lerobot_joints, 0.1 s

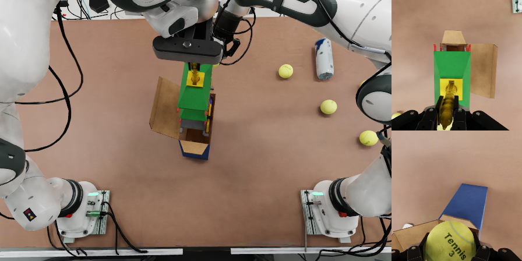R joints 21 26 20 -77 22 97 40, 456 -27 340, -38 34 -86, -13 -94 -31, 62. L joints -49 11 -16 -64 4 74 124, 275 29 557, 0 0 -100, 14 99 0, 19. Camera -81 21 1039, 35 1 -94, 0 -100 -1
{"right_j1.pos": 21.5, "right_j2.pos": 26.5, "right_j3.pos": 19.8, "right_j4.pos": -77.4, "right_j5.pos": 22.2, "right_j6.pos": 97.3, "right_j7.pos": 39.8, "right_grip.pos": 70, "left_j1.pos": -49.2, "left_j2.pos": 10.6, "left_j3.pos": -16.2, "left_j4.pos": -64.2, "left_j5.pos": 3.5, "left_j6.pos": 74.1, "left_j7.pos": 124.0, "left_grip.pos": 21}

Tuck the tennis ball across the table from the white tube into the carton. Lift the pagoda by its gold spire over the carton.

{"right_j1.pos": 21.4, "right_j2.pos": 26.0, "right_j3.pos": 19.7, "right_j4.pos": -78.2, "right_j5.pos": 22.1, "right_j6.pos": 97.6, "right_j7.pos": 39.6, "right_grip.pos": 26, "left_j1.pos": -49.1, "left_j2.pos": 10.5, "left_j3.pos": -16.2, "left_j4.pos": -64.4, "left_j5.pos": 3.4, "left_j6.pos": 74.2, "left_j7.pos": 124.0, "left_grip.pos": 0}
